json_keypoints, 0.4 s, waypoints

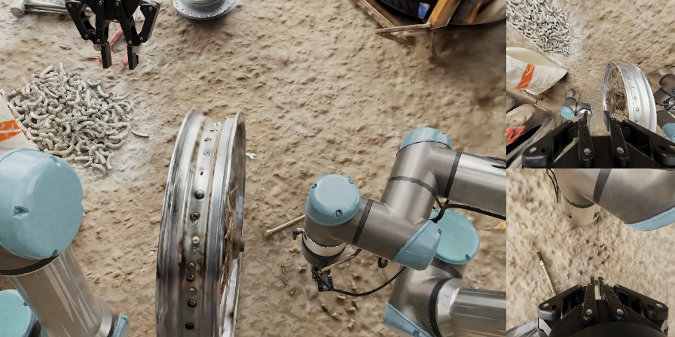R -3 -162 138, -11 -2 -99, -99 12 11, 11. L 311 123 481, -54 14 -83, -26 -97 1, 36. Camera -197 7 1051, 44 -9 -90, -19 -98 0
{"right": {"points": [10.4, -160.2, 257.6, 12.2, -164.1, 136.7, -18.7, -160.4, 140.2]}, "left": {"points": [376.0, 106.1, 581.2, 304.2, 95.3, 481.5, 318.7, 149.9, 481.2]}}

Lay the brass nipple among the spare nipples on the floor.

{"right": {"points": [-6.0, -163.2, 176.1, -8.6, -168.2, 55.8, -28.4, -166.2, 57.8]}, "left": {"points": [375.7, 106.2, 581.0, 303.9, 95.6, 481.4, 318.4, 149.8, 481.0]}}
